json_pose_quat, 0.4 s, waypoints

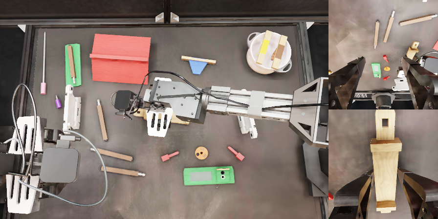R 133 12 14, 0 0 -100, 99 -12 0, 36. L 2 202 213, 0 -32 -95, 100 -1 0, 58. Camera 4 -1 705, 20 1 -98, -1 -100 -1
{"right": {"position": [0.133, 0.012, 0.014], "rotation": [0.002, -0.747, -0.664, 0.001], "gripper": 0.036}, "left": {"position": [0.002, 0.202, 0.213], "rotation": [0.113, 0.700, 0.695, -0.115], "gripper": 0.058}}

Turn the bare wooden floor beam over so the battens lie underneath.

{"right": {"position": [0.132, 0.013, 0.028], "rotation": [0.003, -0.747, -0.664, -0.002], "gripper": 0.000}}
